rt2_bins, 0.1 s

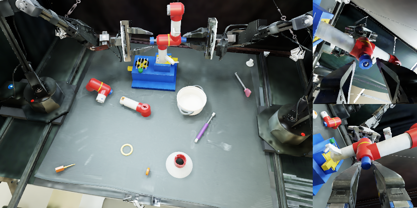R 239 -62 206, -16 99 0, 32 5 94, 19. L 216 71 206, 18 -98 3, 57 13 81, 41. Camera -426 -59 777, 53 9 -84, 15 -99 -2

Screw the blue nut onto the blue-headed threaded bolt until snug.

0 128 128 128 128 128 128 255 129 128 129 127 128 129 107
